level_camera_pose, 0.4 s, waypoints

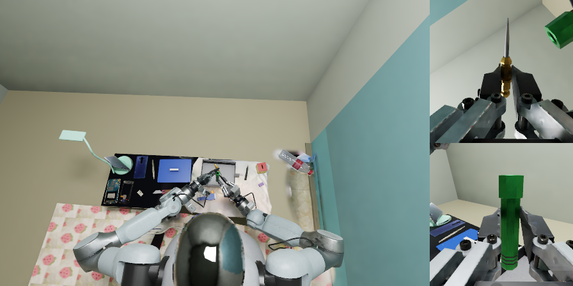R 10 1167 346, -65 -6 75, 74 12 66, 18. L 4 1085 363, 74 12 66, -43 84 32, 10. Camera 1376, -1 90 43, 100 1 0
R502792337435494575574512566018 L501771341574512566457584532010

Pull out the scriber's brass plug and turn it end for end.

R502792337435494575574512566000 L501770341574512566433525570000
